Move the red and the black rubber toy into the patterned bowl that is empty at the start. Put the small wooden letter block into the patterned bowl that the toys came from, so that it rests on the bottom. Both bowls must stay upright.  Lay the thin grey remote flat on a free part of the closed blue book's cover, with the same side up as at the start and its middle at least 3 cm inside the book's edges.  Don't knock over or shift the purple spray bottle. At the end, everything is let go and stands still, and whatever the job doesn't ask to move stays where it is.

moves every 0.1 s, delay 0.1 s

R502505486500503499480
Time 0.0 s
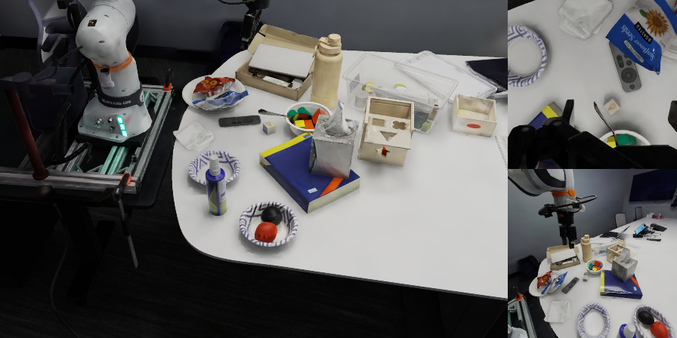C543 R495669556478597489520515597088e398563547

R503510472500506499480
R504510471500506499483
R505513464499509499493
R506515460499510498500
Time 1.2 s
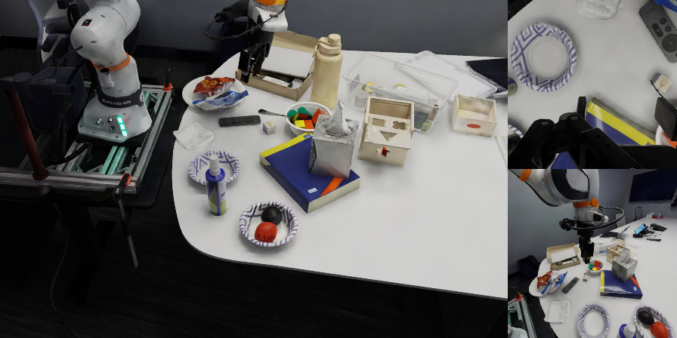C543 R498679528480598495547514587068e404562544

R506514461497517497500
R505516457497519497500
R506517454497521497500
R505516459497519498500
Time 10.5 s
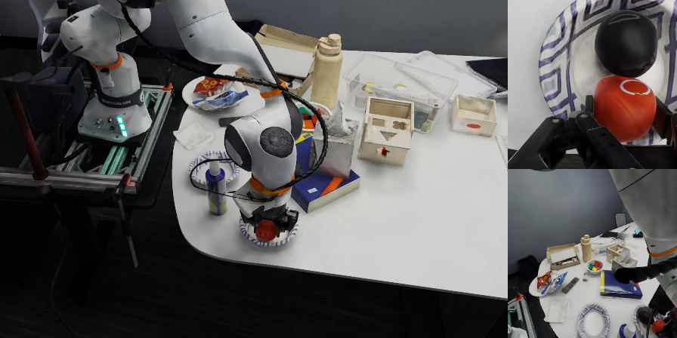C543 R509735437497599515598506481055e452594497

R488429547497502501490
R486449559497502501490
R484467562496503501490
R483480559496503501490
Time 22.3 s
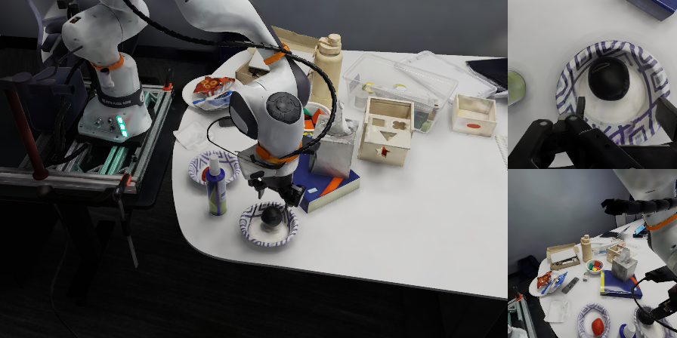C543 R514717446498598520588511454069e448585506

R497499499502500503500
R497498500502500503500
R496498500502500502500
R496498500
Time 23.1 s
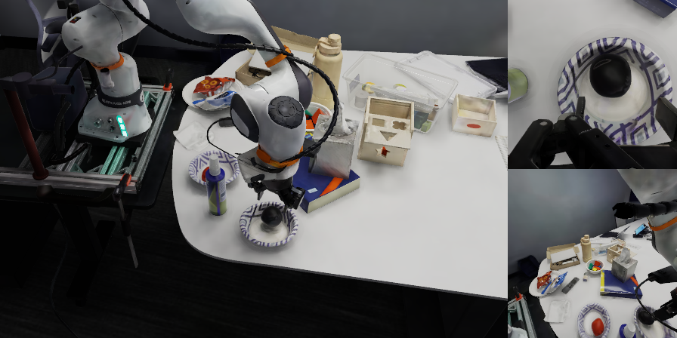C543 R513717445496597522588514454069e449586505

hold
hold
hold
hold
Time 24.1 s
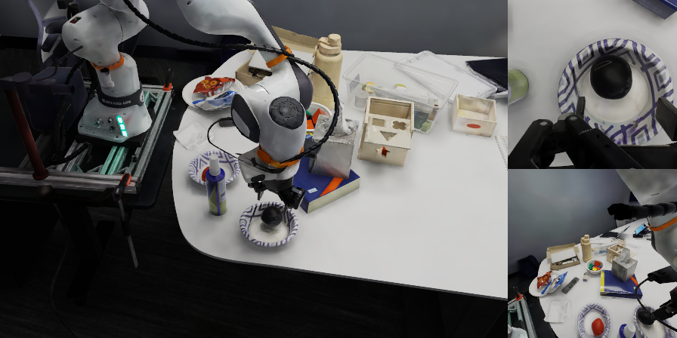C543 R513718446496597522588514454069e449586505

R500534507
R500533506
R501529506
R501524505
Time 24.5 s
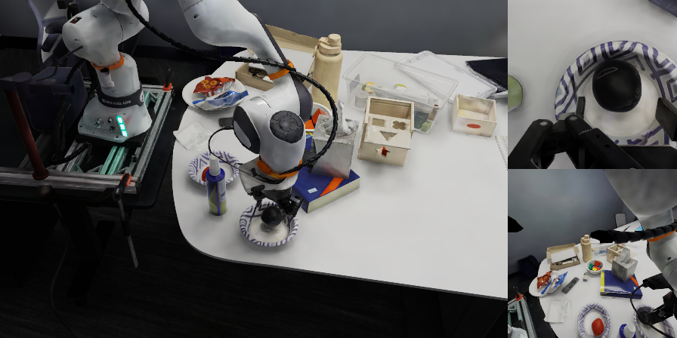C543 R512728448494597523587516454069e453590504

R501519505
R502516505
R502513505
R502512505
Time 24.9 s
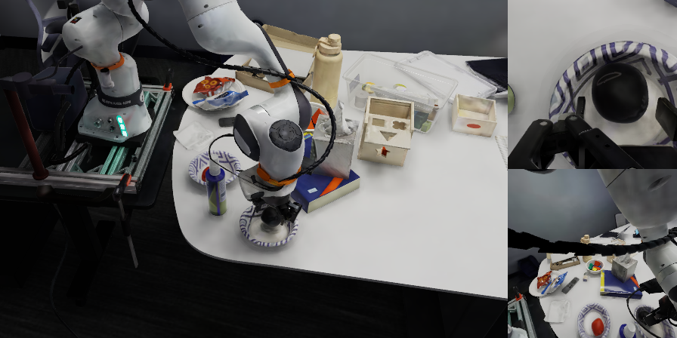C543 R512733449494597523587516454069e455593503

R502512505
R501512505
R501512505
R501509504
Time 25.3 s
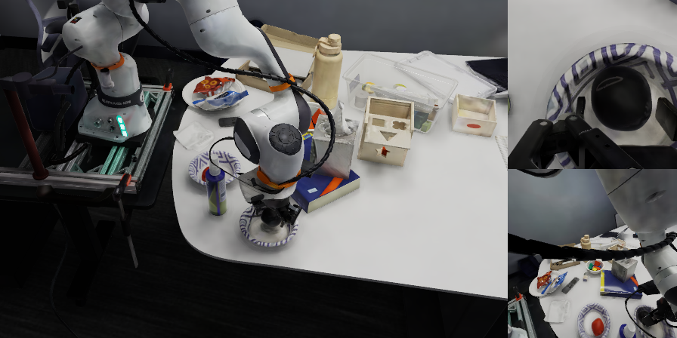C543 R512736450494597523587516454069e456594502

R502506503
R502503503
R502502503
R502501503
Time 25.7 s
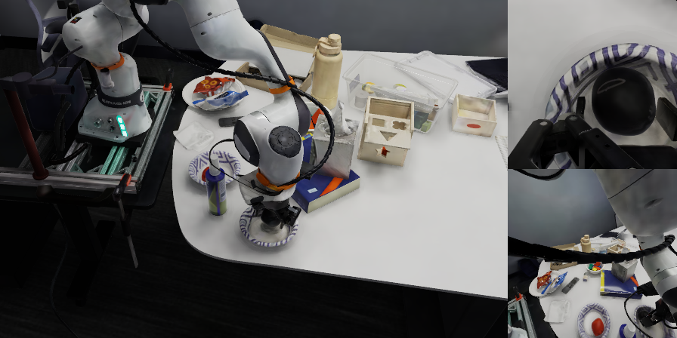C543 R512738450494597523587516454069e456595502

R502501503
R501501503
R500500502
R499498501
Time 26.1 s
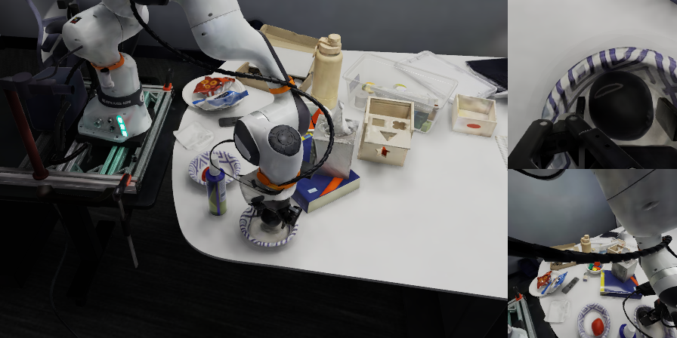C543 R513739450495597522588514454069e456595502

R498497500
R498496500
R499496500
R499497500
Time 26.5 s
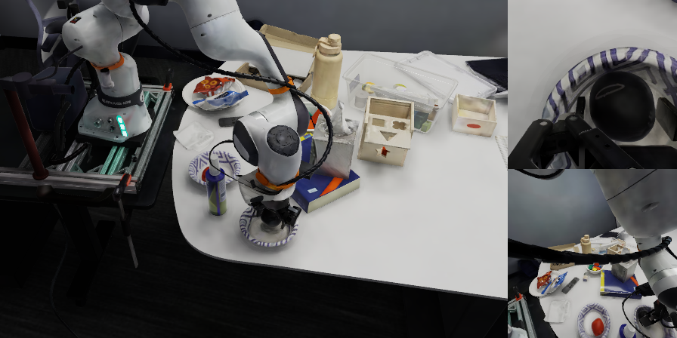C543 R512739450496597522588514454069e456595502

R500498501
hold
hold
hold
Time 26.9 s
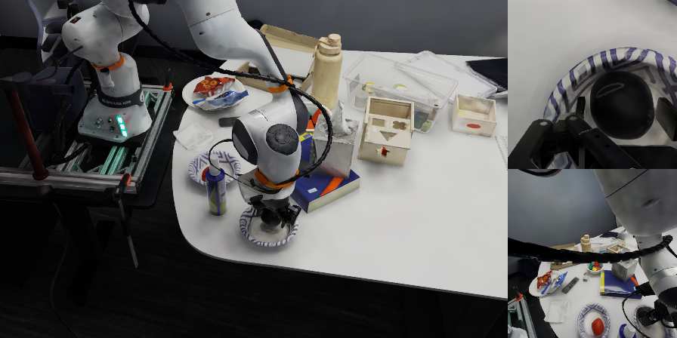C543 R512738450496597522588514454069e455594502

hold
hold
R500500500500500501460
R500500500500500501460
R500500500500500501460
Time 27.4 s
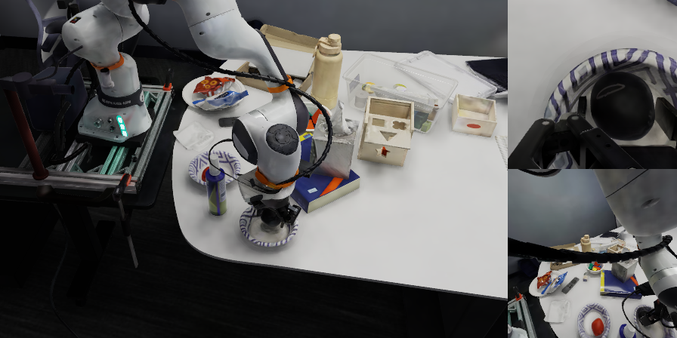C543 R512738451496597522588514454061e455594502

R500500500500500501460
R500500500500500501460
R500500500500500501460
R500500500500500501460
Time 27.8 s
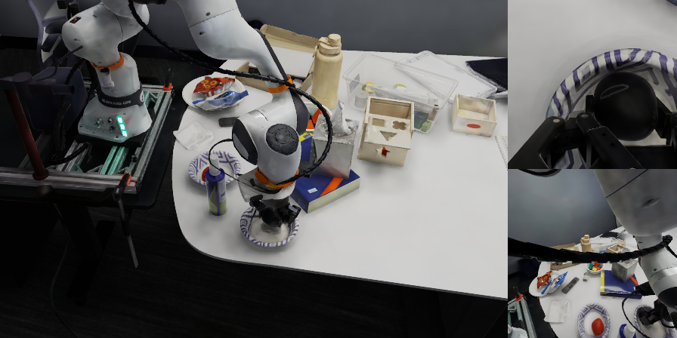C543 R512738451496597522588514454054e455594502

R500500500
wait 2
R500500500
R499484500
R499468500
R497447504
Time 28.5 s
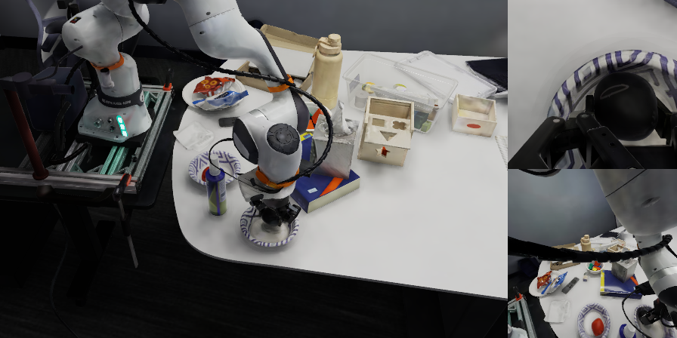C543 R512738451496597522588514455054e455594502

R495430510499500499490
R488427526498499498490
R480431541498497497490
R473452551498497497490
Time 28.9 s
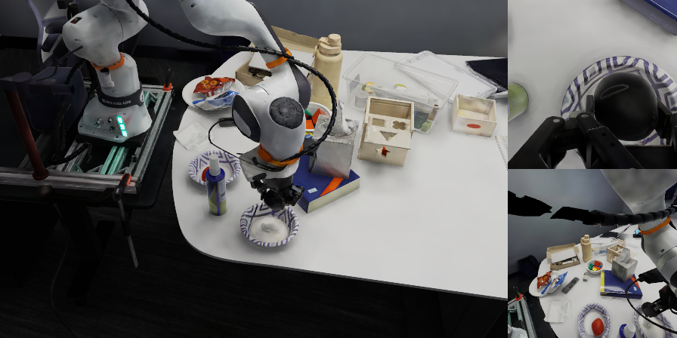C543 R514722452496597522589514456054e450586507

R470472555498497497490
R469487553498497497490
R476496538497498497490
R476499534496498496490
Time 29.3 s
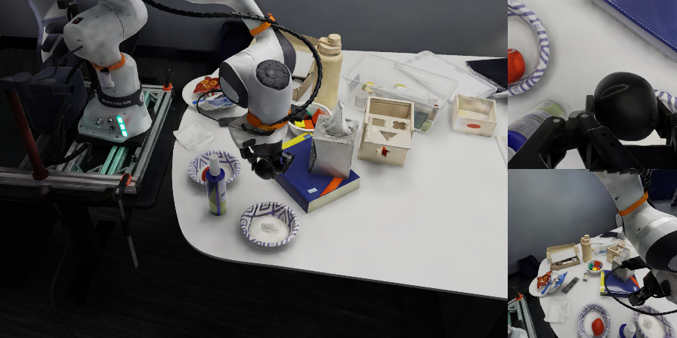C543 R508710467497597523591512461054e439574517

R475499533496497496490
R473499536496496495490
R478497529496497495490
R474496528496496494490
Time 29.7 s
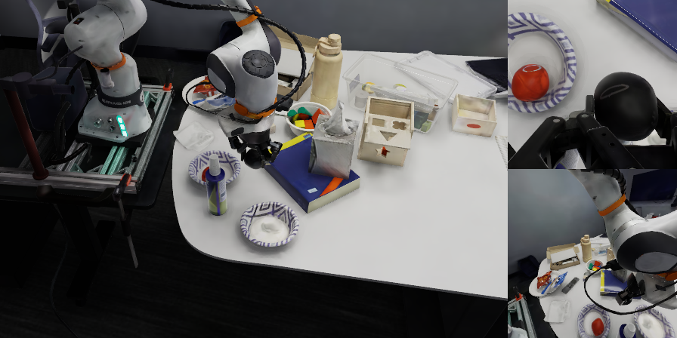C543 R501710477497598522592511463054e433570522

R471495528496495494490
R466496530496495493490
R472495524496496494490
R470496524496496494490
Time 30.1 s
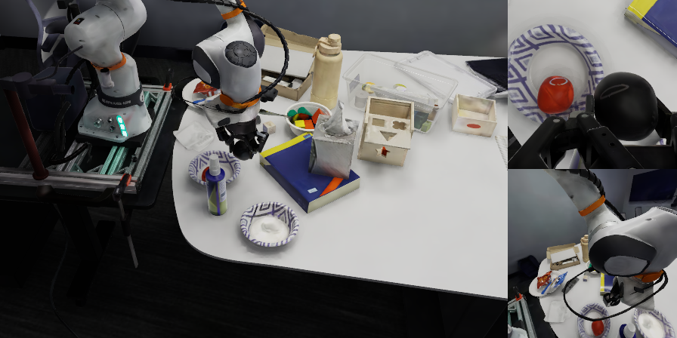C543 R493711486498598521594509466054e425567527

R470496523496496494490
R469497521496496494490
R472497519496496494490
R482496512496497494490
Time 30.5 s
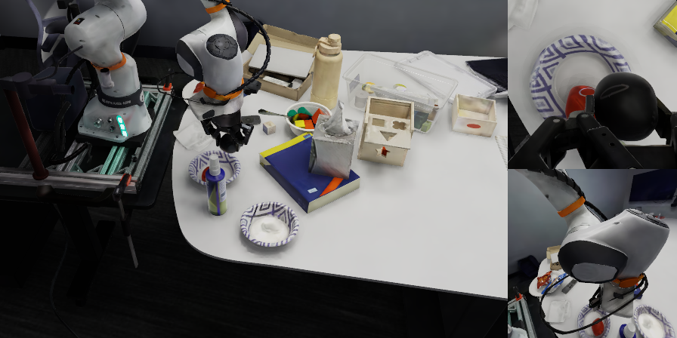C543 R484711494499598520595507469054e417564532

R487499509497497494490
R490502507497497495490
R492504507497498495490
R494505506497499495490
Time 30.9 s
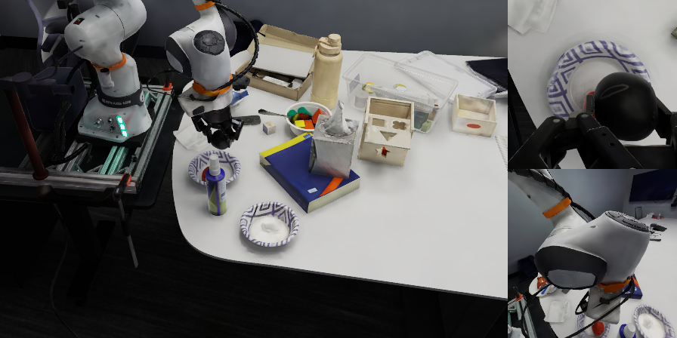C543 R477711498500598519596505471054e411563535

R496504505497499495490
R497503505498499495490
R498502504498499495490
R498502504498499495490
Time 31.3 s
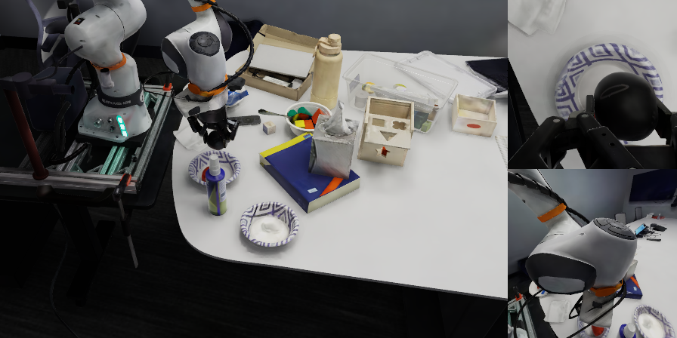C543 R474714500500598519596505472054e411563535

R499501503498500495490
R501500501498500495490
R503498500498500495490
R504497498498500495490
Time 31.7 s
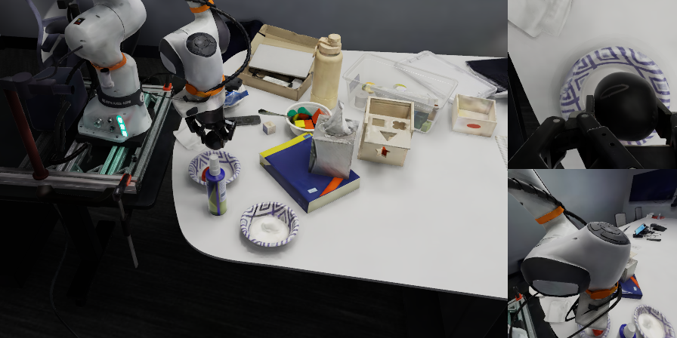C543 R473715502501598519596505473054e410563535

R505497498498500496490
R505497498498500496490
R503497499498500496490
R502498500
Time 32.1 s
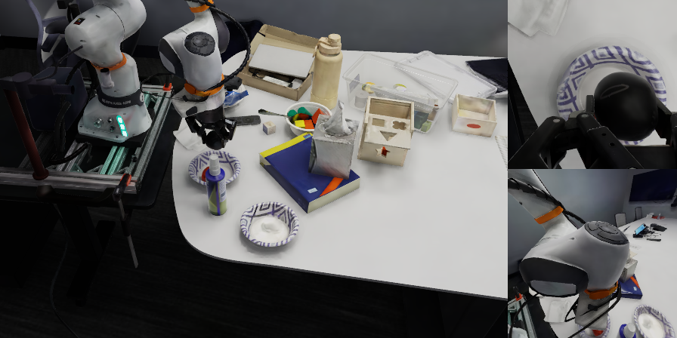C543 R473715501503598518596502473054e410563536

hold
hold
hold
hold
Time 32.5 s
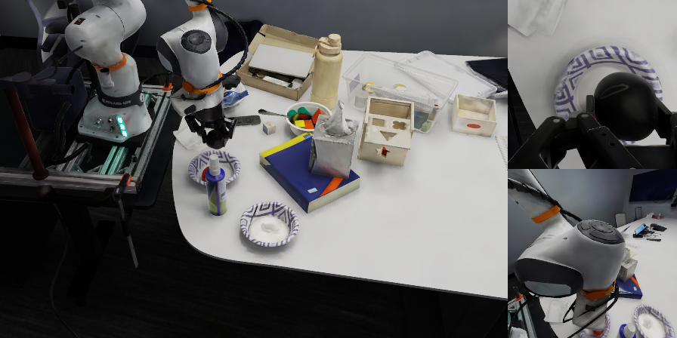C543 R474714501505598517596500473054e408563536

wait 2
R500516501
R500530502
R499532502
R498538502500499503490
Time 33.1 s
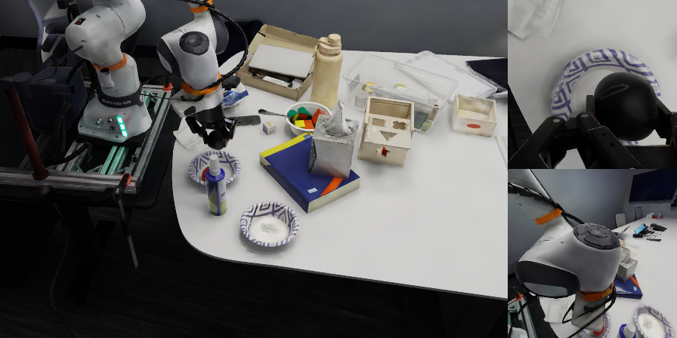C543 R474717502507598517596497472054e411563535

R499537500500499503490
R501535499
R503530498
R505526498
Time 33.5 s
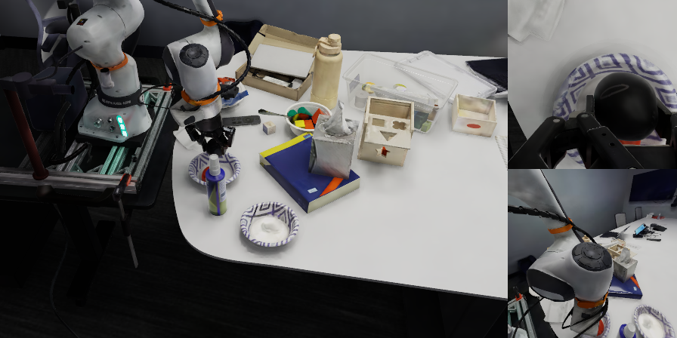C543 R473725504507598517596498473054e421565532

R506523497
R506520498
R505518498
R504517498
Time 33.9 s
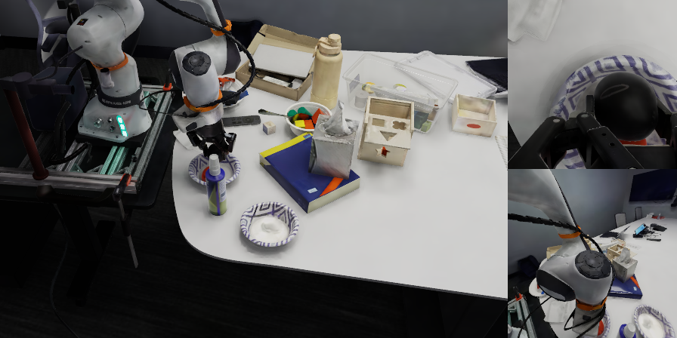C543 R473730505506598517596499473054e428567530

R504517498
R504517497
R504514496
R503511496
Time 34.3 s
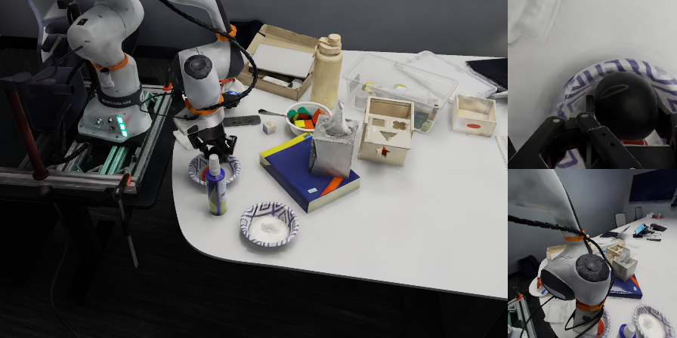C543 R473733505506598517596499473054e432568529

R503508495
R503507495
R503506495
R503506495
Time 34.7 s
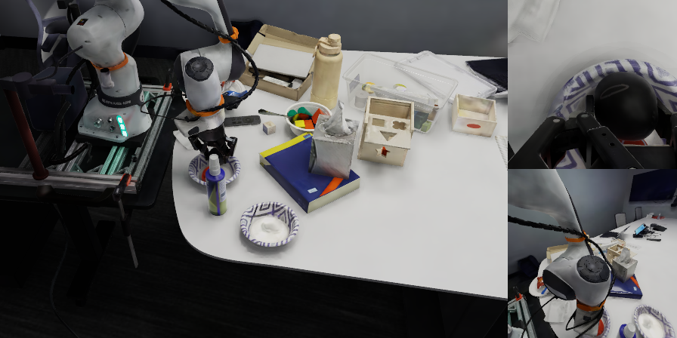C543 R474734505505598517596499474054e434569529

R502506496
R501505497
R500503498
hold
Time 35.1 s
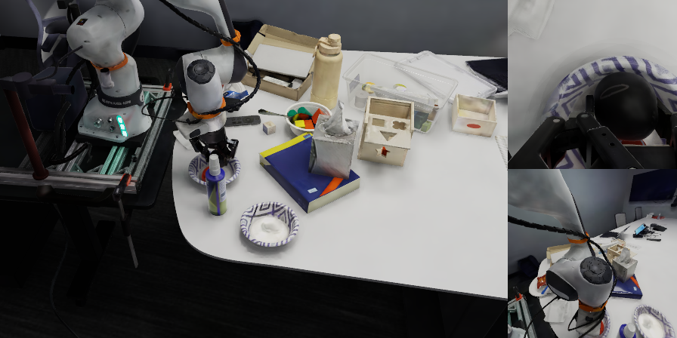C543 R474735504505598517596500473054e436570528

hold
R500498501
R500498501
R500498501
R500498500
R500498500
R500498500
R500498501
R500498501
R500498501500500500515
